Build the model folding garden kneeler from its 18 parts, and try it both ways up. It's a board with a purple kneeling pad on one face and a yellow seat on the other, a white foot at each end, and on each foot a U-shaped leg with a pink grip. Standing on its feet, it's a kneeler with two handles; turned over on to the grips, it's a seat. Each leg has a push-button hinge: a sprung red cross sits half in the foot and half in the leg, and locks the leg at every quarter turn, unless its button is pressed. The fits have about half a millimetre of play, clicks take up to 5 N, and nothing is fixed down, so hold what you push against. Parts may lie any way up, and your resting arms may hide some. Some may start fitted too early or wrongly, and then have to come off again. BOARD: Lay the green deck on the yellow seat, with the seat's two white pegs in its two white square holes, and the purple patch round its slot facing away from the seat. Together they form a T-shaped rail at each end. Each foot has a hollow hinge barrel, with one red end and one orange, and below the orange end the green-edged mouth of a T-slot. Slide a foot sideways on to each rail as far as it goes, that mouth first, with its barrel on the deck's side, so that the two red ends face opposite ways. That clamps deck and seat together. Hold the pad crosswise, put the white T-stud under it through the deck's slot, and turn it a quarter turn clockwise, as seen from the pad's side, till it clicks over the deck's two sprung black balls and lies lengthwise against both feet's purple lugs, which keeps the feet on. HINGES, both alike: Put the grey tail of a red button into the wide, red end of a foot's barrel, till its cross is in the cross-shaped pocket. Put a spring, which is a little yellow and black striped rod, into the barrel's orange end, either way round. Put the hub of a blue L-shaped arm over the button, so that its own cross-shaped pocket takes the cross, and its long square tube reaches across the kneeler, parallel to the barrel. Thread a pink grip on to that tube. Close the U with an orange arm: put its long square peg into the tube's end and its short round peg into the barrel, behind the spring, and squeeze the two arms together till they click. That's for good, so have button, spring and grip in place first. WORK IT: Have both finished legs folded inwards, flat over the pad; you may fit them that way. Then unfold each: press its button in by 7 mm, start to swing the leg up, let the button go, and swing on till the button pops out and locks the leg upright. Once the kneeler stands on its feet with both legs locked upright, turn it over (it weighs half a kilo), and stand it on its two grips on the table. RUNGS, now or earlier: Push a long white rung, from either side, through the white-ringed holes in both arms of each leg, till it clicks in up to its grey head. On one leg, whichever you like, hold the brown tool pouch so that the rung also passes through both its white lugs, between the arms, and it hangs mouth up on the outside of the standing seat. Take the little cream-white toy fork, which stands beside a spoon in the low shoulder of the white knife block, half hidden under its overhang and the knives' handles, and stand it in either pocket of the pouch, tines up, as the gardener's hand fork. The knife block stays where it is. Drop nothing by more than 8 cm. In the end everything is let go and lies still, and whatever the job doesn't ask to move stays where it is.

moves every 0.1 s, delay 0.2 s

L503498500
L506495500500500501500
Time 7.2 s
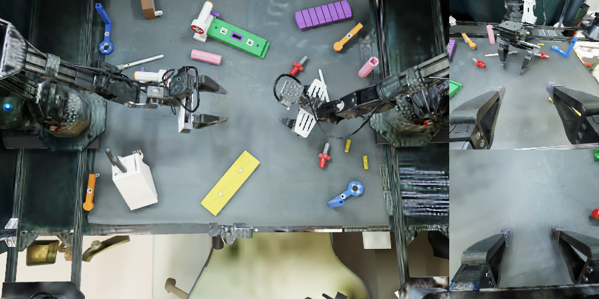C579 R539758330450583526539495592063 L499724321596529496499491400062

L513490500500500503500
L519482500500500503500
L521477500500499503500
L521473500500499503500
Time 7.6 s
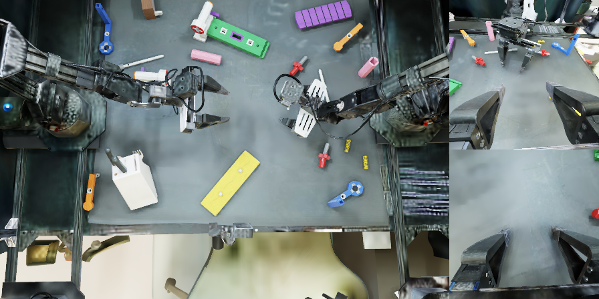C579 R539758330450583526539495592063 L500725322594533496499491400062

L519470500499500502500
L518468499499500502500
L517466501500499501500
L516465501500499501500
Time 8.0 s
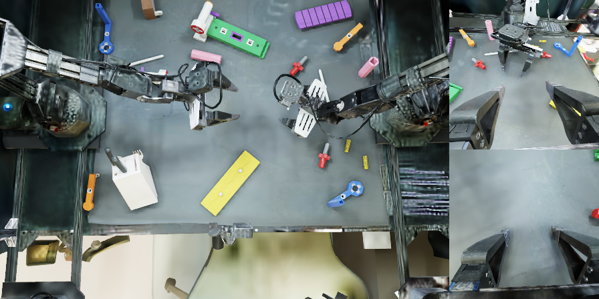C579 R539758330450583526539495592063 L506720322592540497500491400062

L514464499498500501500
L513462499498499502500
L507470500499499504500
L501479500501499506500
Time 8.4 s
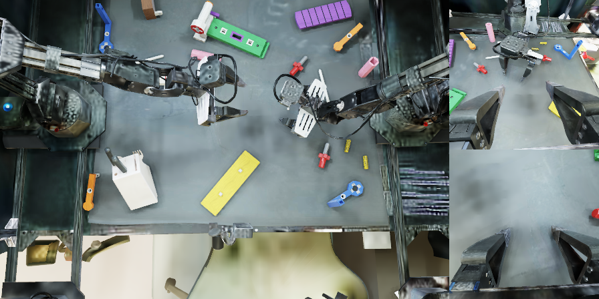C579 R539758330450583526539495592063 L510713322589546496501491400062

L493493501504501509500
L488502499503502511500
L483510497501501514500
L481510496500501514500
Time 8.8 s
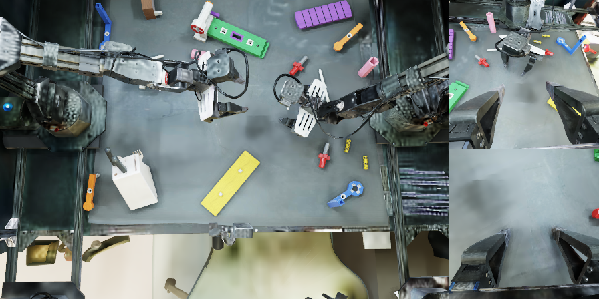C579 R539758330450583526539495592063 L509713324582557498503491400062

L479509497500501514500
L478508498499500514500
L478500507497495513500
L479493515495491512500
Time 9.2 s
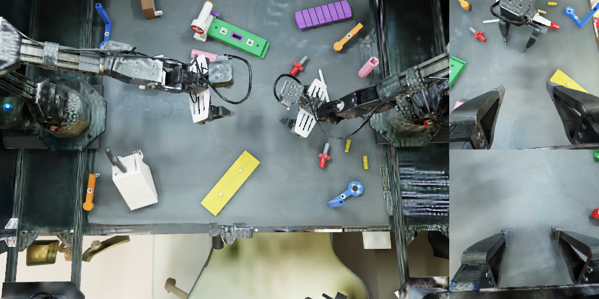C579 R540758330450583526539495592063 L500721324568573498505492400062

L479487525494486511500
L479485530493483510500
L479485531493482510500
L479485530493482510500
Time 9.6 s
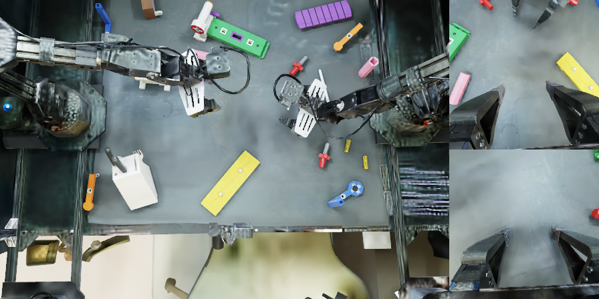C579 R540758330450583526539495592063 L491723329553585500519489402062

L479485531492482510500
L479486530492483510500
R495498509499500498500 L478486531493482510500
R491496518498500496500 L479487530493482510500
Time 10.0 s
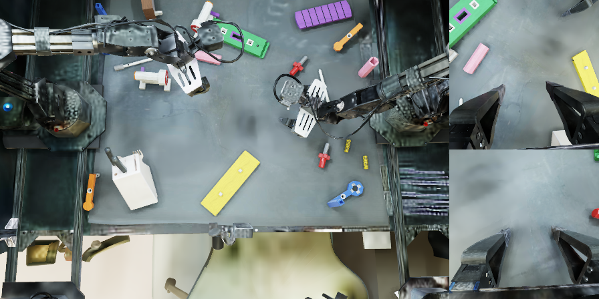C579 R540758330450583526539495592063 L481722340538592502542485410062

R483492527496502495500 L482488526494485509500
R477489532494503495500 L485491523494487508500
R474487533493504496500 L487492520495488508500
R479489521494504499500 L493492513497492505500
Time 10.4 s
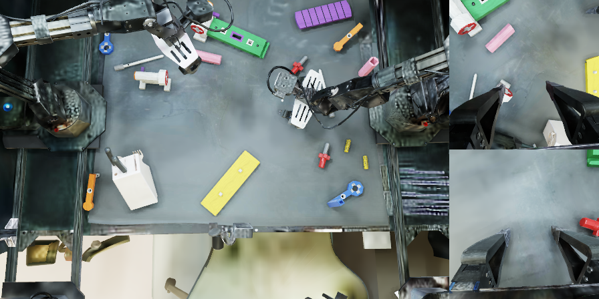C579 R538758337457587525536491593063 L473720350525597501561485422062

R479489521494504499500 L493493513497492504500
R476488524495502497500 L491493515497491505500
R474485534495503496500 L488492520496489507500
R480488524496503498500 L492493515497492504500
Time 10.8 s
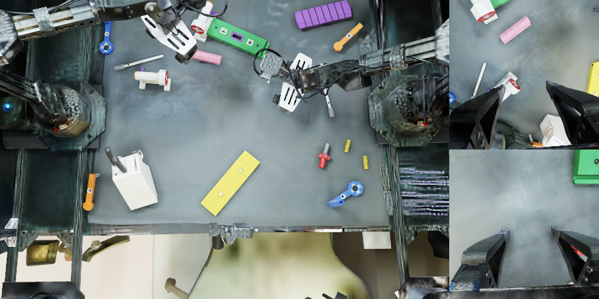C579 R533757346464591521537494593063 L468719355516599498571487430062

R479487524496502498500 L493493514497492504500
R476486527496501497500 L491493515496491505500
R473484535495502496500 L488493519496489507500
R479486527497502498500 L492493515497492505500
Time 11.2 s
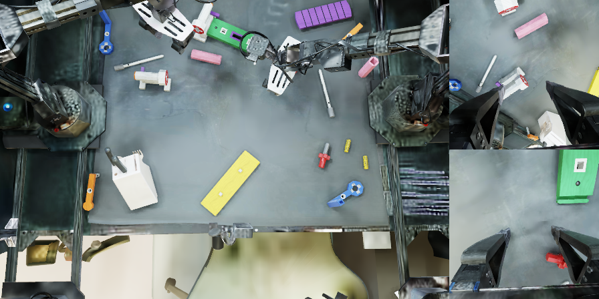C579 R528755355472595517538495592063 L463719360509600495578490439062

R478486526497501498500 L492492515497492504500
R475485529497500497500 L491493516497491505500
R473482536496501496500 L488493519496489507500
R480485528498502498500 L492493514498492505500
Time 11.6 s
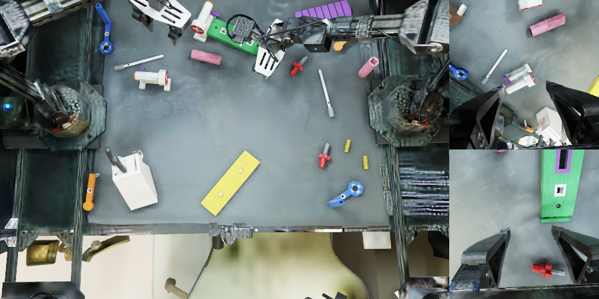C579 R522753364480597512539497592063 L459718365501600491585494448062

R480484527498501499500 L495493511499494503500
R477484527498500498500 L497493509499495502500
R477482529498500498500 L497493508499496502500
R480483528498501499500 L497494507499496501500
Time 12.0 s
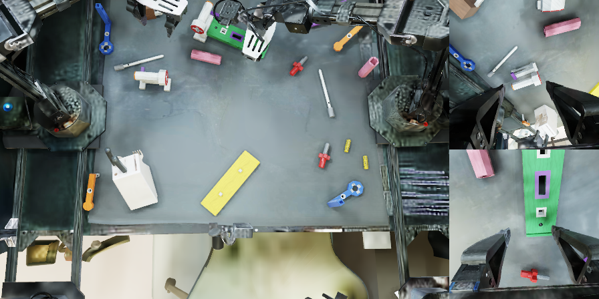C579 R517751374487599508540498592063 L455718370495599486590498456062

R485484518 L500494505
R486488513500500501500 L502494503
R485491512500499501500 L503494502
R485491513 L503494502
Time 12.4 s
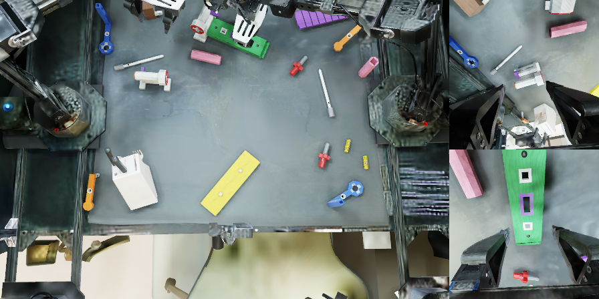C579 R513750381493600504541499591063 L453718371493599485591500459062

R487490513501500502500 L503494501
R488490511 L502496500
R489489509501500503500 L501497500
R490491507501500503500 L501498500
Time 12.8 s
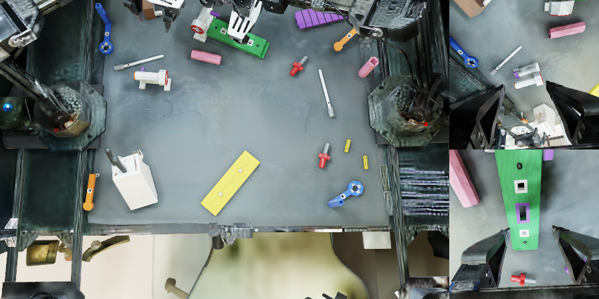C579 R511751384496600503540499592063 L454717372494599485592500460062

R491492505501500503500
R491493505502500504500
R491491504502500504500
R492489504502500504500
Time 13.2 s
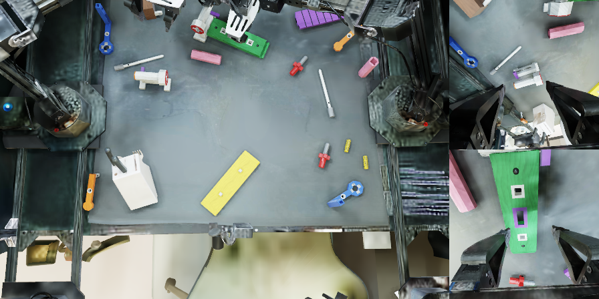C579 R510753386497600502540499591063 L454716372494599485592499460062

R492488503502500504500
R492488503502500504500
R492488503502500504500
R492487503502499504500
R493488503501499503500
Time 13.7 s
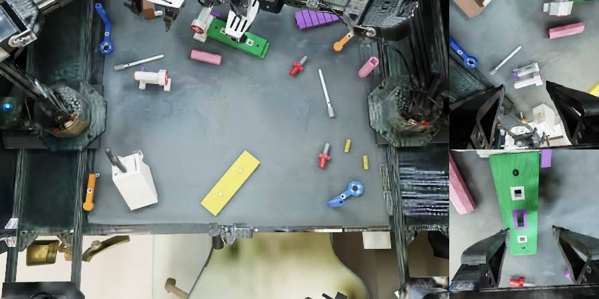C579 R510754386497600502540499591063 L454716372494599485592499460062

R495489502501500503500
R496492501
R498494501
R499495501
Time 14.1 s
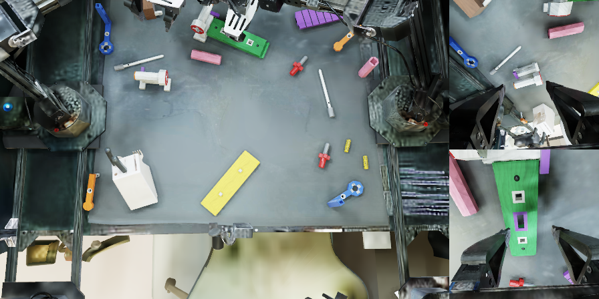C579 R509752386495600503540499592063 L454716372494599485592499460062

R499496501
R499497500
hold
hold
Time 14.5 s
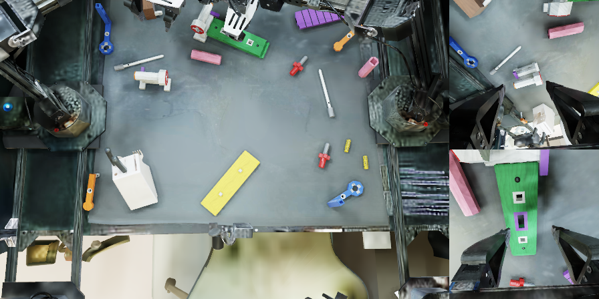C579 R508751386494600503540499592063 L454716372494599485592499460062

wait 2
R500501498
R499502497500499500500
R497503494501498501500
R496504492501497501500
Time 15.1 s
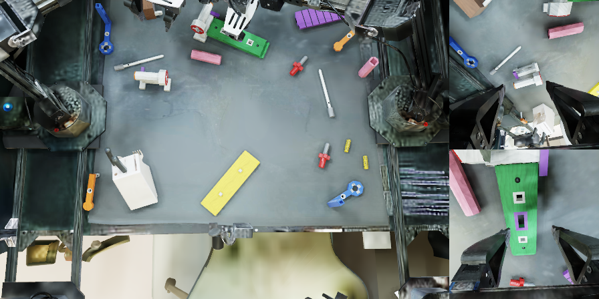C579 R508751386493600504540499592063 L454716372494599485592499460062

R497505491
R498505490
R499507490500497499500
R499509490
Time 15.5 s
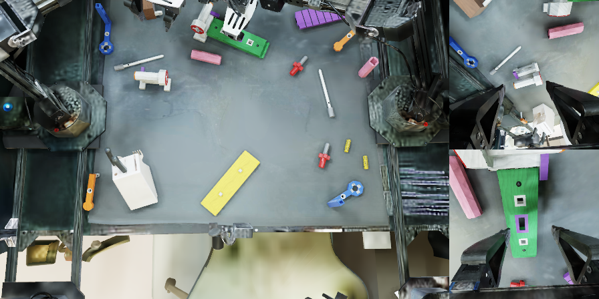C579 R507751386491599505540499592063 L454716372494599485592499460062

R500509491
R500508492
R500508493
R501509492
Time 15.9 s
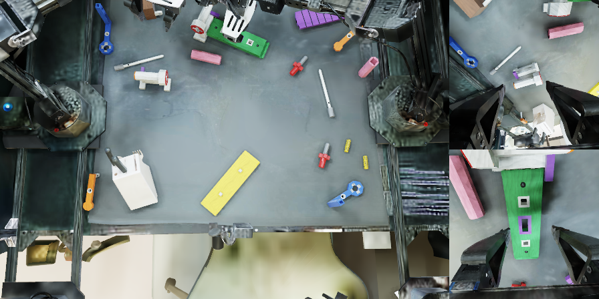C579 R506751386490599505539499592063 L454716372494599485592499460062

R501509493
R501508493
R501508492499498498500
R502508492499498498500
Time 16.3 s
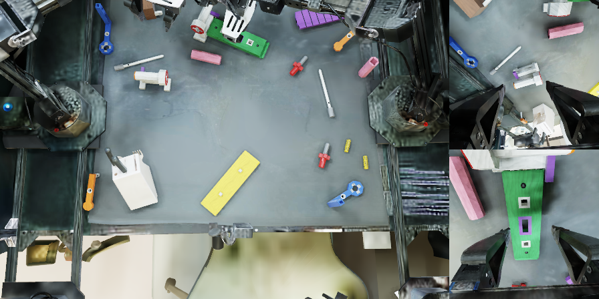C579 R506752386490599505539499592063 L454716372494599485592499460062

R501508492
R501507494
R501505496
R501504498
R501504500
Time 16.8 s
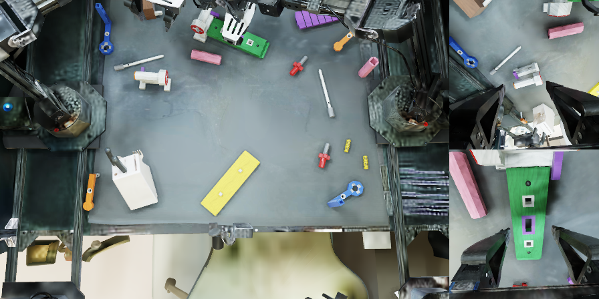C579 R506752384490599505538499593063 L454716372494599485592499460062

R501503500
R501503500
R501503500
hold
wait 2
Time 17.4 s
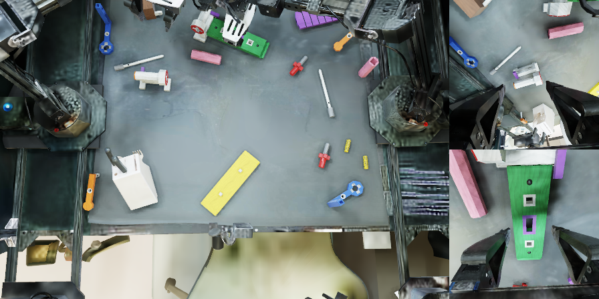C579 R506753384491599505537499593063 L454716372494599485592499460062

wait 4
R500502500
R500503500
R499505499501500499500
R499506499
R498506498
R498506498
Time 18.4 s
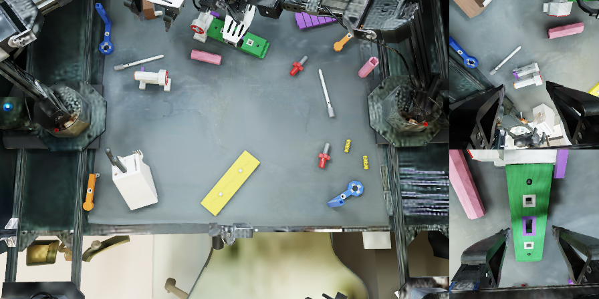C579 R506755384492600505537499593063 L454716372494599485592499460062

R499506499
R499506500
R499507500
R499505499
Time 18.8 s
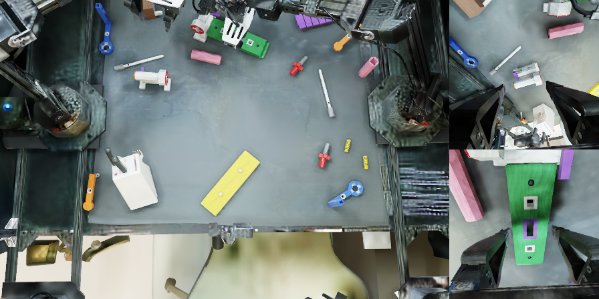C579 R506757384492600505537498593063 L454716372494599485592499460062

R499503499
R498503499
R499503499
hold
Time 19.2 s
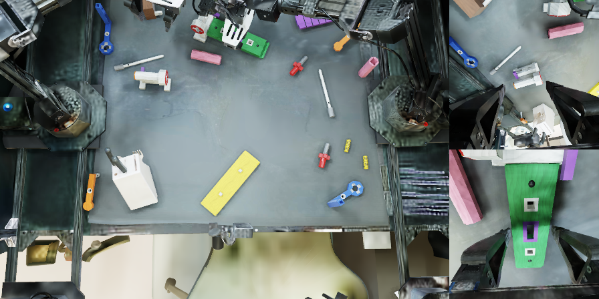C579 R506758384492600505537498593063 L454716372494599485592499460062

hold
hold
hold
hold
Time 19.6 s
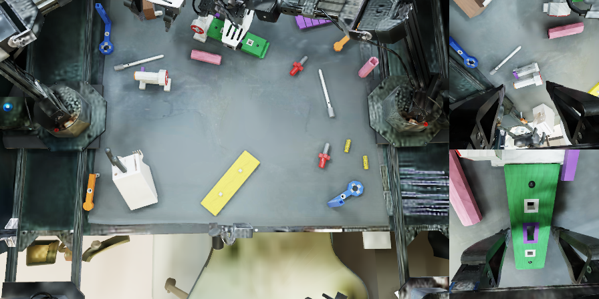C579 R506759384492600505537498593063 L454716372494599485592499460062

R500500500500500500460
R500500500500500500460
R500500501500500500460
R500500500500500500460
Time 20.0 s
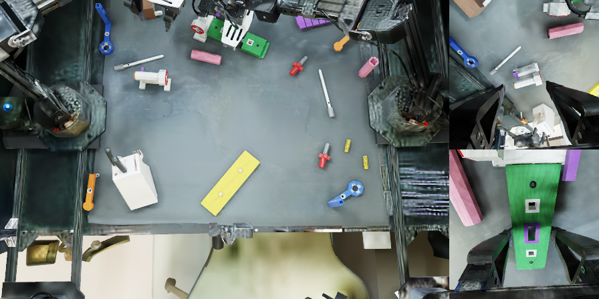C579 R506759383492600505537498593054 L454716372494599485592499460062

R500500500500500500460
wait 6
R500499500499500499490
R500497500499500498490
R501495501498500496490
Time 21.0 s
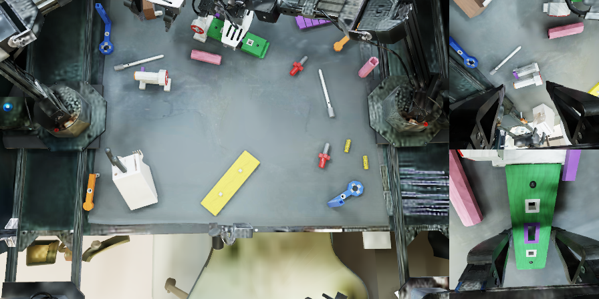C579 R506759383492600505537498593054 L454716372494599485592499460062

R500494501498500494490
R500495501498500495490
R501496504499500497490
R501497505
